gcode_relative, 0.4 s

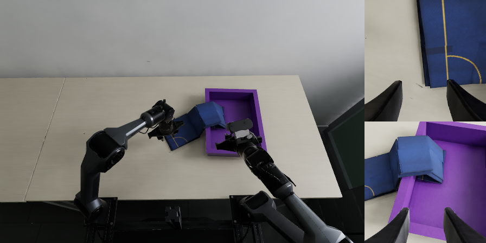R 239 -228 237, 69 11 -71, 15 -99 0, 35. L 311 34 85, -1 1 -100, 39 -92 -1, 45. Camera -102 -39 968, 49 0 -87, 0 -100 -1

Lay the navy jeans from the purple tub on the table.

T1 G91 G1 X0.0 Y0.0 Z0.0 A0.0 B0.0 C0.0 S36.0
T2 G91 G1 X35.8 Y10.6 Z-30.3 A0.2 B0.3 C3.6 S44.0
